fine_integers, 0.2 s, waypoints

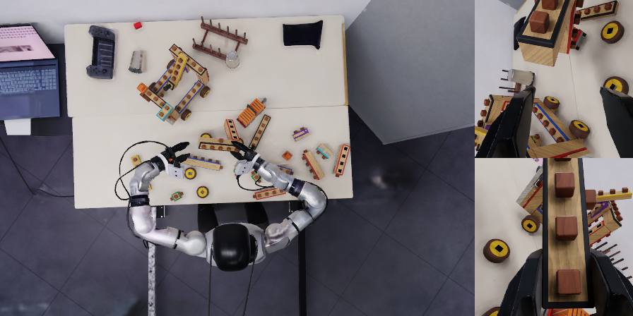R 344 -16 205, 63 75 -21, 65 -36 67, 31. L 344 150 242, 40 -77 -49, -66 12 -74, 50. Camera 240 -24 1505, 5 -1 -100, -9 -100 0
34369,-1588,20515,-16362,-17323,-19265,3121,34359,15025,24208,13316,-23186,15684,5032

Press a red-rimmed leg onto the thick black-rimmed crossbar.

34412,-1090,21515,-15022,-20423,-17926,0,34272,15021,24178,13319,-23169,15694,5148
